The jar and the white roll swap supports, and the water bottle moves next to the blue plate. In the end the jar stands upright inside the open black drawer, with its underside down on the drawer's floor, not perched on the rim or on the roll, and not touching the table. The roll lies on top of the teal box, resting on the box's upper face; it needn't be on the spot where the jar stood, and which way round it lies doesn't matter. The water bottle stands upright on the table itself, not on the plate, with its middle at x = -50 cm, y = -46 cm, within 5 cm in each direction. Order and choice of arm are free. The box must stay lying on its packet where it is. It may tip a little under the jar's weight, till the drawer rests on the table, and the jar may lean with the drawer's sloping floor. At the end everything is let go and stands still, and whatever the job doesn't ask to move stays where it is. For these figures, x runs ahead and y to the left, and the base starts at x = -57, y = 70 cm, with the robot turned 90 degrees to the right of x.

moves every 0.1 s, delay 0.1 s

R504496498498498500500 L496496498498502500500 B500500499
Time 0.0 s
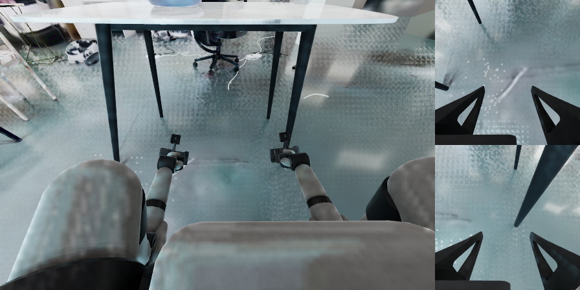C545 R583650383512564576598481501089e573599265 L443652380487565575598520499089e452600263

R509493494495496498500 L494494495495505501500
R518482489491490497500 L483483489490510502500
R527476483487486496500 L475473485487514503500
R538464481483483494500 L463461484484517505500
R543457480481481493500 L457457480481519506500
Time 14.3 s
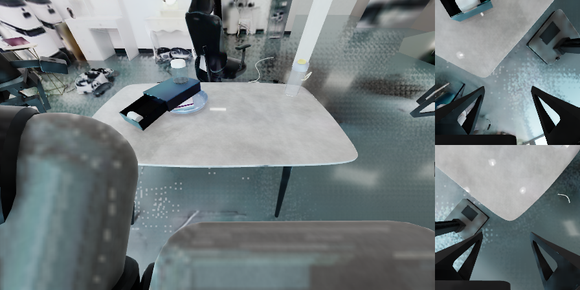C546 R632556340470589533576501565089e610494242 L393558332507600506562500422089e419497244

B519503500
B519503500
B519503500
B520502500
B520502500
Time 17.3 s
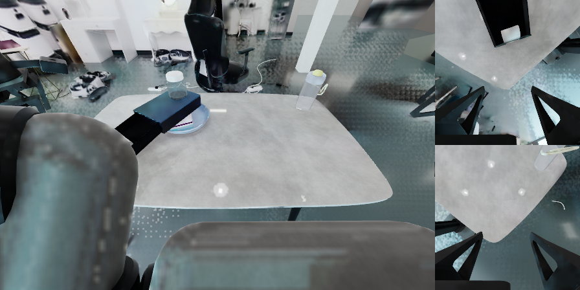C546 R633556341470589533576501565089e611494243 L394558332507600506562500422089e420496245

B519503500
B519503500
B519502500
B519502500
B519502500
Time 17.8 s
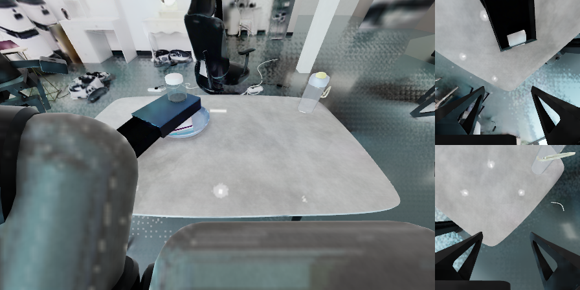C547 R631558334471589534576501564089e608496237 L392560328507600506561500421089e417498240

B519502500
B519502500
B519502500
B519502500
B519502500
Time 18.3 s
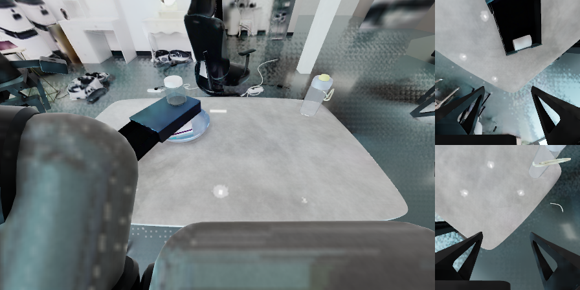C546 R631554340470589533576501565089e609492243 L392556332507600506562500421089e418495245

B519502500
B519502500
B519502500
B519503500
B519503500
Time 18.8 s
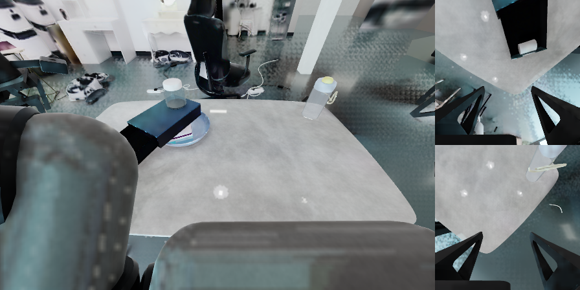C546 R631554335471589534577501564089e608492238 L392556329507600506561500421089e417495242

B519503500
B519502500
B519502500
B519502500
B519502500
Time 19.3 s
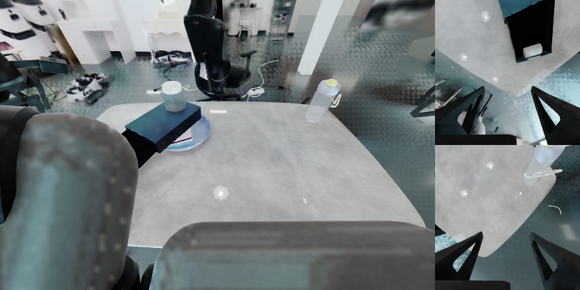C546 R633557338470589533576501565089e611495240 L393559329507600506562500422089e419498242

B519502500
B514502500
B510501500
B505501500
hold
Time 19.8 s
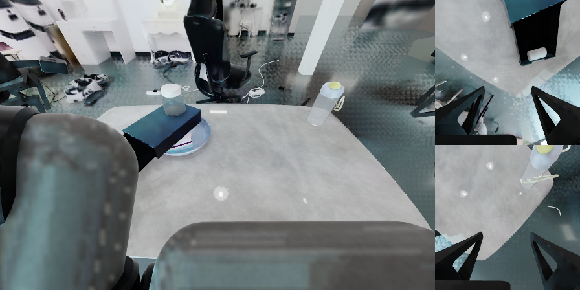C546 R631556339470589533576501565089e610494241 L392558329507600506562500422089e419496242

hold
hold
R498500507501502501500 L505502498501499499488
R497501514503503502500 L509505495502497498488
R493503530506505504500 L521511487503494497494
R490503543508508506500 L528512481505490497500
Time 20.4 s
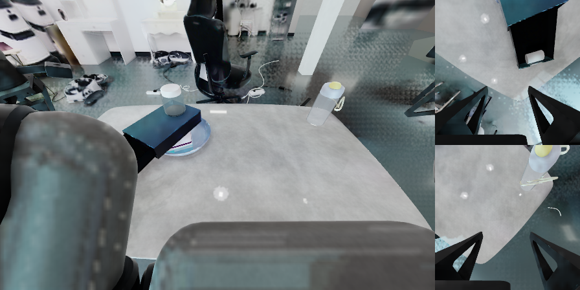C546 R630557342469588536577501564089e611496243 L396561328510599507564499423076e419496240

R487504556511510508500 L539515476507488496500
R485508562512511509500 L543517473508486496500
R484510561512511509500 L537523476507487496500
R483510558511510509500 L528527482506489497500
R486508547509508508500 L515529489503493499500
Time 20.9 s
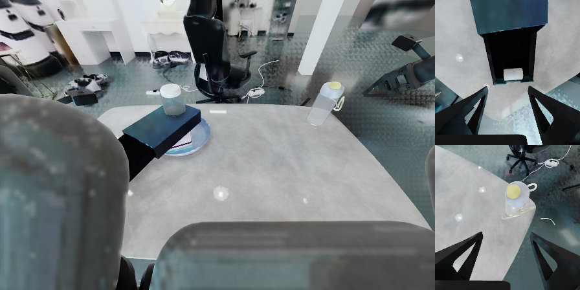C546 R623558371468575558587499549089e619514257 L416575316516597519579499439076e424491229

R489505539508507506500 L508527495
R495501525505505504500 L500519500
R498497517503503502500 L501515500
R500492509502502501500 L500506501
R503492504 L499502501e497504498
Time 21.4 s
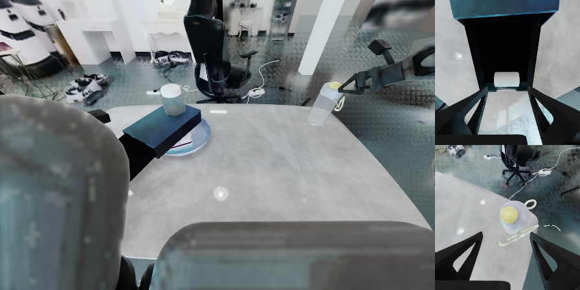C546 R617563385466567566590504542089e620530268 L419585313516596521582499442076e424493229

R504495501 L498500500e498503498
R504496501 L499497503
R504495501 L498495503
R504495500 L498497502
R502496500 L498498501
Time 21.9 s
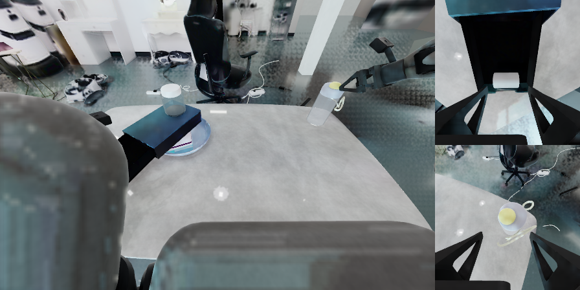C546 R618562385467567567591503541089e620530269 L419586313517596521581499442076e423494229

L499498501
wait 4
R502501506 L499502501
R503502512 L499505502
R500508519 L500513503500499500500
R494515523 L501519504
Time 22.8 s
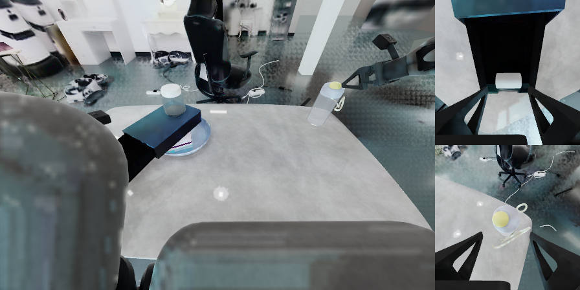C546 R621561389470566568592501539089e618532272 L418586315515596523582501443076e422495230

R489522523 L503522502
R486521522 L504520501
R488516519 L504516501
R490512516 L503513501
R493508511 L503509500
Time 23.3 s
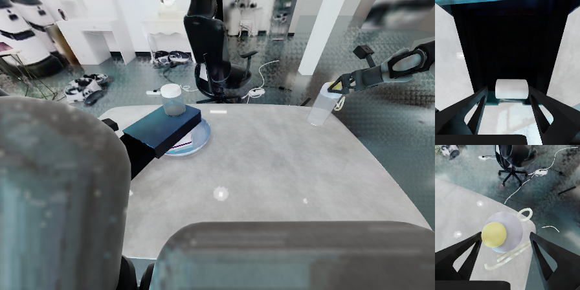C546 R618570398469567568592503539089e613538281 L418594316514596522582501443076e420498234

R495506507 L502507499
R496502504 L502505499
R497500502 L501503499
R498500501501499499474 L501502498500500500472
R499501500500499499474 L501502498500500500472
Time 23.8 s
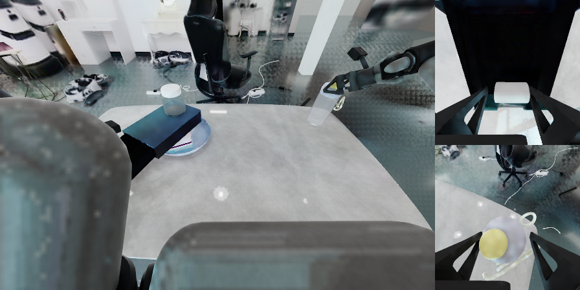C546 R616572401469567568592503539084e611539284 L419596317514596523582501443070e419499235

R498501500500499500486 L501502498500500500484
R499501500500499500487 L501501498500500500493
R499501500500499500487 L501501498500500500494
R499500500 L501501499499500500494
R500496499 L501495499499500500504
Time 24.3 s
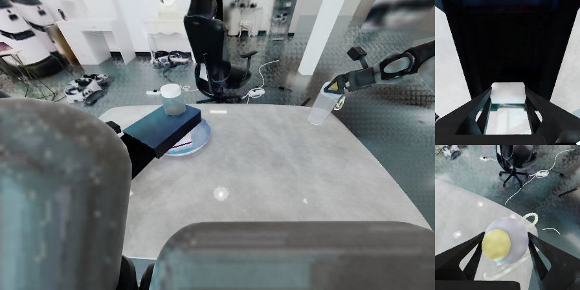C546 R616572401469566568592502540078e611539284 L419596317514596523582502443056e419499235

R500491499 L501489499
R500484500 L501479499
R499475501 L499471500
R501475501 L497474502e504497487
R501478502 L499482502e501500490
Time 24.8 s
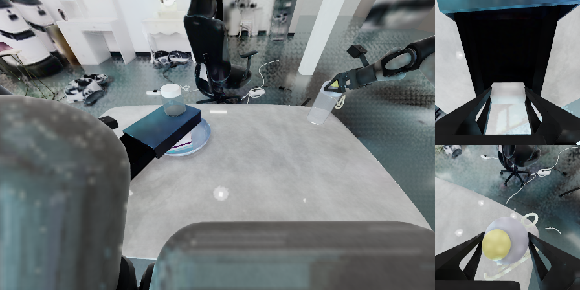C546 R615569401468567566591503542078e611537284 L419590316514597522582501443056e420497233

R502488501 L500490503
R502494500 L501493505
R501494500 L500495503
R501494500 L500496503
R500494501 L499496503
R500494501 L499496503501500500490
R501495500 L499496502501500500504
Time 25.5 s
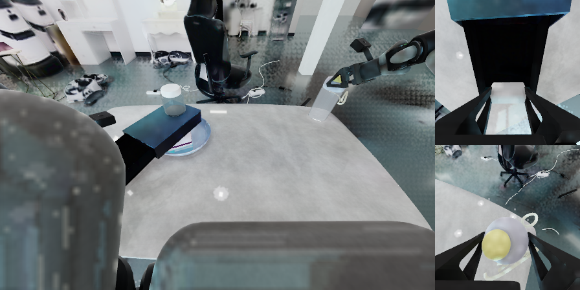C546 R616566401468567567591502541078e610535284 L420588316515596522582500443056e421497231

R501496500 L500498501
R500497500
R500497501
R500498500
hold
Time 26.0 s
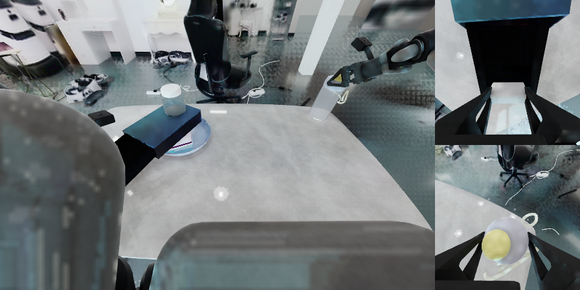C546 R616565401468567567591502541078e610535284 L419587316515596522582501443055e421497231

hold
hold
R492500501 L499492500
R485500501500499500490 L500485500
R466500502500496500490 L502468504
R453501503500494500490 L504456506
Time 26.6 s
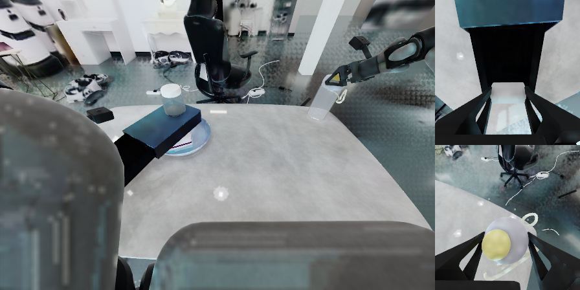C546 R612564401468567567591502542078e610536285 L419583317515596522582500443055e421497230

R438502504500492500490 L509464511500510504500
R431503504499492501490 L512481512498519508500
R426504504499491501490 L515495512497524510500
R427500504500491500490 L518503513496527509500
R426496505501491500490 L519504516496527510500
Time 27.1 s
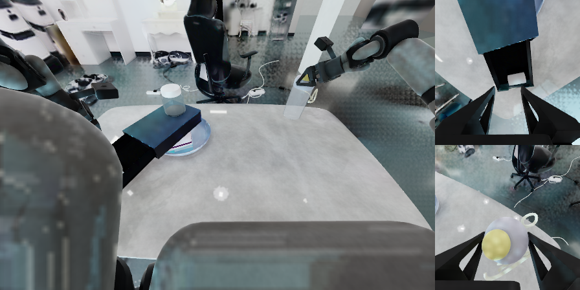C546 R582566402460568562585502552078e607539288 L423570323507598518564509424049e421496231

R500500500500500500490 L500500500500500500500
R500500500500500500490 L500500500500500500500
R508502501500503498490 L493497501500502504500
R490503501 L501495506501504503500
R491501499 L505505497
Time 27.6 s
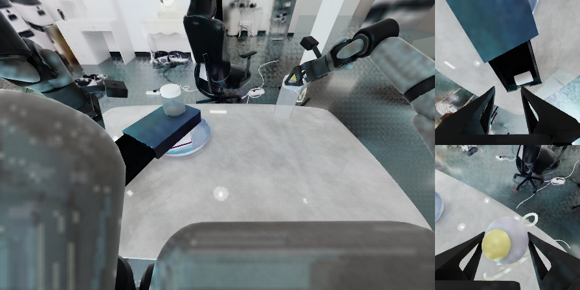C546 R574565403460568561584501554078e604540291 L423568327501598518552515416049e420496234

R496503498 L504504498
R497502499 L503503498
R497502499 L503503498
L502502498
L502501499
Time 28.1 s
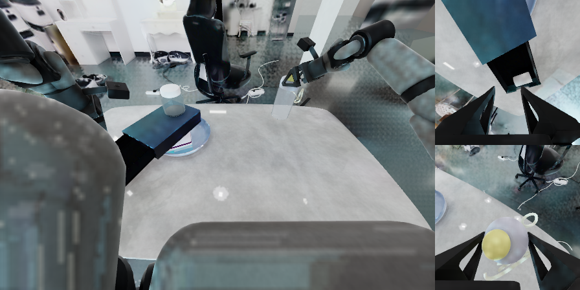C546 R572566403458568561583502555078e604540292 L424569327502599517552514416049e420497234

hold
hold
hold
hold
R494499500500499500490 L500501499500500499528
R487499501500498500490 L500502498500499499528
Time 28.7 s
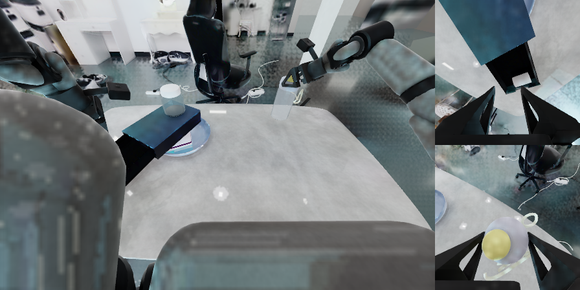C546 R571566403458568560583502556078e603540292 L424569326503599517552513415054e419497234

R469498502500496500490 L498503496500496499516
R455495503500494500490 L496504495501495498500
R440494504501492500490 L495507493501493498500
R434493505501492500490 L493507492501491498500
R432494505501493500490 L492507491502489497500
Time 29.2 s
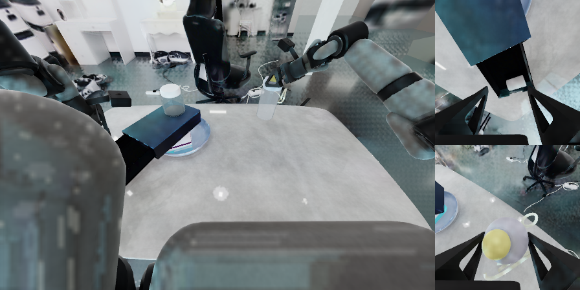C546 R551566403452567556577503563078e597542297 L426574323508599515558508419075e420497233

R433494505501493500490 L491508489502488496500
R435496505501492500490 L489508489502488497500
R437495506501493500490 L490506491502489498500e501502490
R444495505500494500490e463499516 L491506492502490498500e501503491
R447494504501494500490e465498514 L493503497503491498500
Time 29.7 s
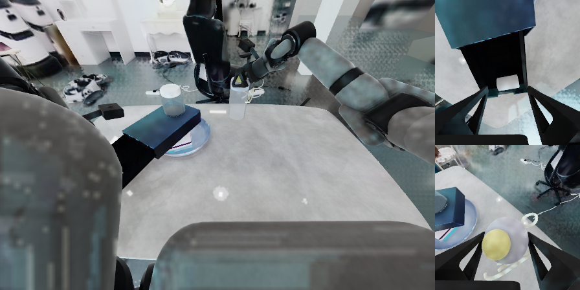C546 R519567404445567549569503573078e581542306 L424582316513598516573501431075e421497230

R456495502500494501490 L494501499503493498500
R465497502500495500490 L493504495501493498500
R474500503501497500490 L493503495501494499500
R480504503 L491502496502494500500
R489510502 L492501498502495500500
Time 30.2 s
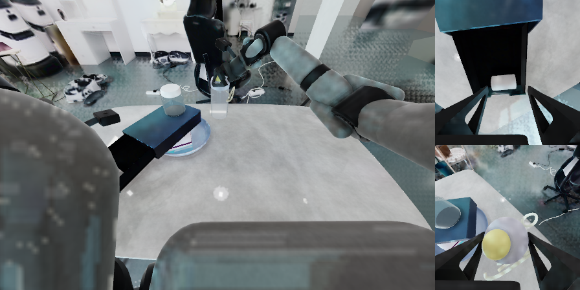C546 R500567405441567545563504578078e568541310 L424585313517597519579498439075e421497228

R496516502 L492500498501496500500
R501515502 L493498499501497500500
R502514502 L493498499501497501500
R502507502 L493498500502497502500
R502502502 L493497501
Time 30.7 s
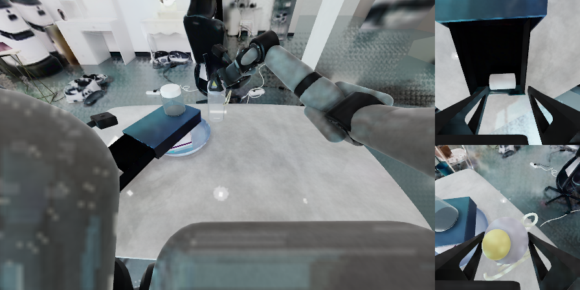C546 R498572405440566545563504578078e567544310 L424586312518596520582497442075e422497228

R502502502 L494496501
R502502502 L495496502
R502502502 L495496502
R502502502 L496497501
R502502501 L497497501
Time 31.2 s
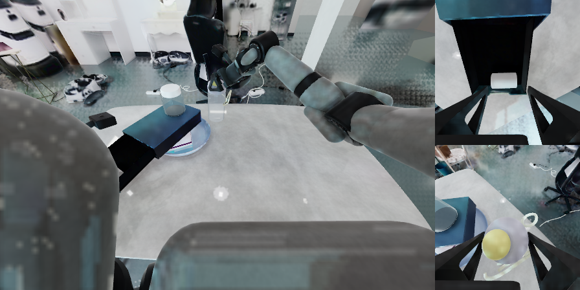C546 R498572405440566545563503578078e567544310 L423586312517596521582498443075e422497227

R502501500 L498498500
hold
hold
hold
hold
R501500500500499500514
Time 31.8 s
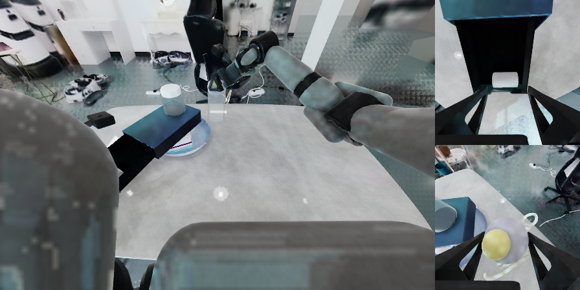C546 R498572406440566546563503578078e567544310 L422586312516596521583499444075e422497227

R500500500500499500513
R499500500500499500510
R499498500
R499498500
hold
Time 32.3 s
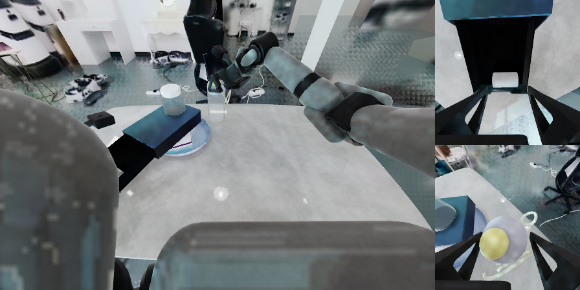C546 R498572406440566545562503578089e567544310 L422586312516596521583499444075e422497227

hold
R501497499 L499501501
R502496498 L498502502
R506492495 L496506504
R508488492 L496510506500499501500
R512485489 L499516506
R515484488 L503518504
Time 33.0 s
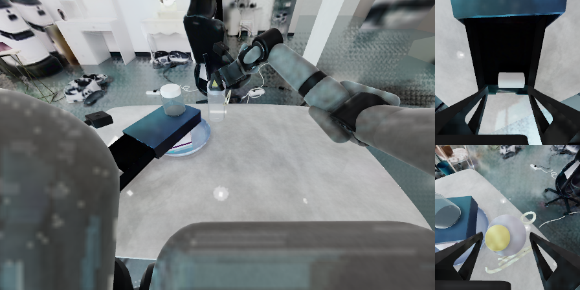C546 R499569403439566545561502579089e570544310 L420587314514596523584501445075e421498228

R520480485 L505518503
R524477483 L505516503
R530480478 L505515503
R534485473 L505514502
R537494471 L506513500
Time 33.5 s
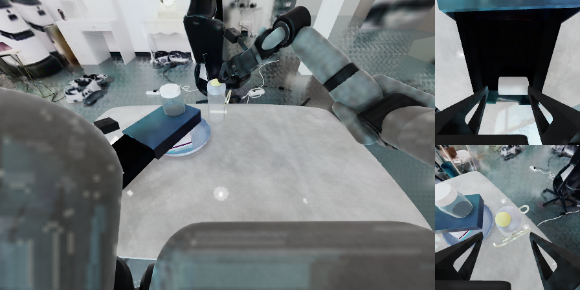C546 R509558394439565545560501580089e582543306 L420593316513596524584502446075e419500232

R538500470 L507511500
R534502473 L506509500
R529502476 L505508499
R520502484 L505507499
R512502489 L505506498
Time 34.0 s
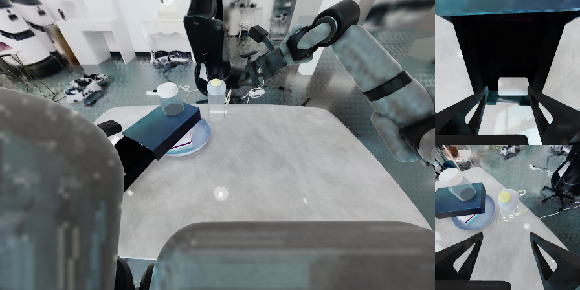C546 R525555382440565546561502579089e597546297 L420596317513596524584502446075e418501234

R506502494e508495494 L505505498498500499471
R501501496e504494497 L505505498498500499471
R502500499 L504505499499501499483
R500498499 L502503498
R499497499 L502502498
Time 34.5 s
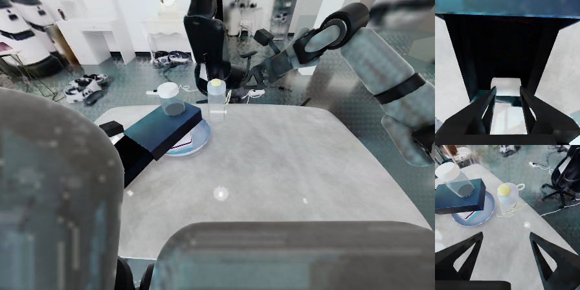C546 R528557380440566545562503579089e600546295 L421596317514596523584501446045e418502235

R499497499 L501502498
R500498500
L501495500
L500489500
L500478501
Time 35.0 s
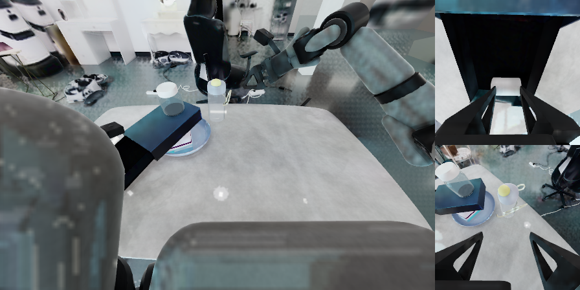C546 R528557380440566545562503579089e600545295 L421597317515596522584500445045e418502235

L499470501
L498472502
Re503491498 L498480502
Re503491498 L499488501
R502499501 L499491502
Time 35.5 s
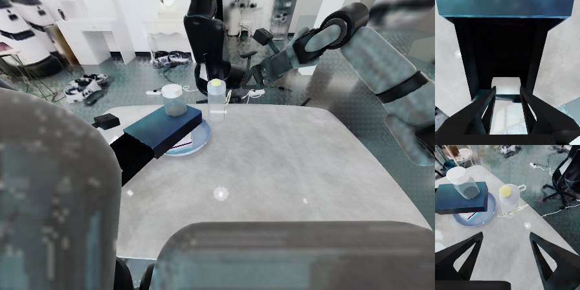C546 R527557380439566544561503579089e600544295 L422590316515597521584499445045e419500232

L499492502
L499492502
L499492502
L499492502
L499494501
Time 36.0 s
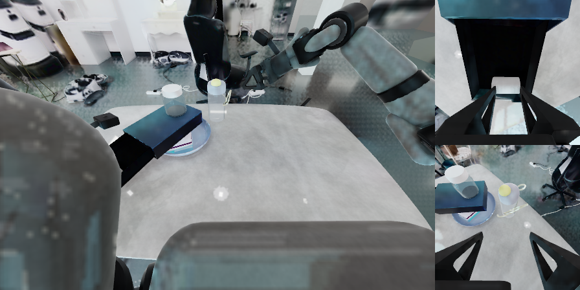C546 R528557380440566545562503579089e600544294 L421589316515596522584499445045e419500232

L499497500
L500498500
L500498501
L500498501
hold
hold
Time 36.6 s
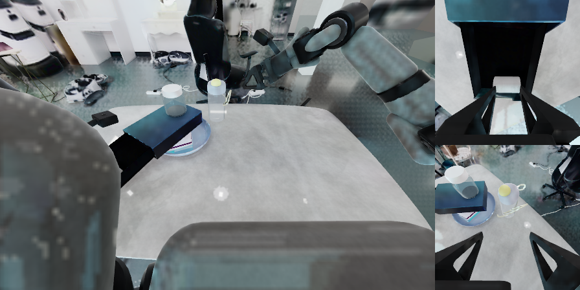C546 R528557380440566545562503579089e600543294 L421588316515596522584500445045e420499231

hold
L499500501500500500531
L498500502500500500531
L498501502500500500519
L497502502
L498504502
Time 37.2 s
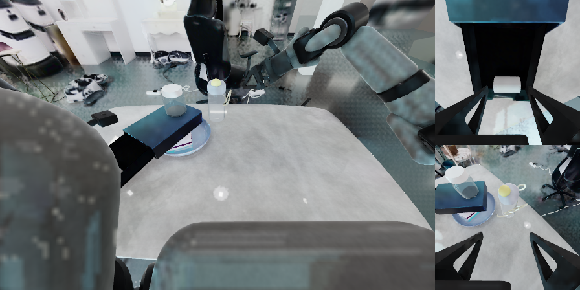C546 R528557380440566545562503579089e600543294 L421588317515596522584500445075e420499231

L499507502
L499507501
L499508501
L499509501
L499510500
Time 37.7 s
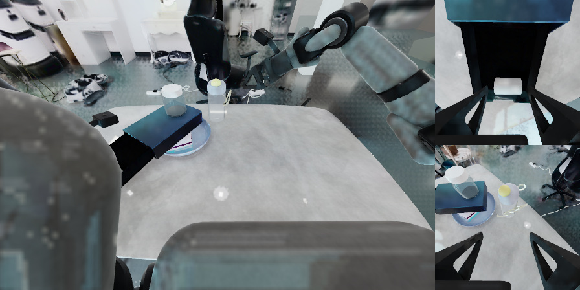C546 R528557380440566545562503579089e600543294 L421589317515596522584500445075e419500232

L499510500
L498510501
L498510500
L499510500
L499510501
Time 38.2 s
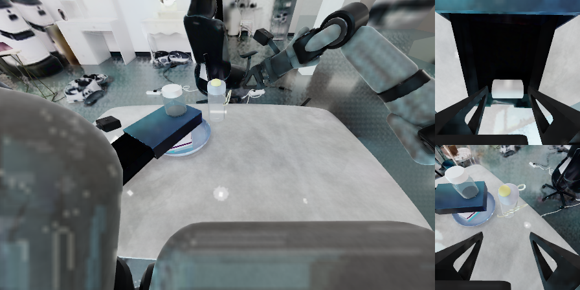C546 R528557380440566545562503579089e600543294 L421593317515596522584499445075e418501233

L498509501
L498509500
L498510500
L498508500
L498505500
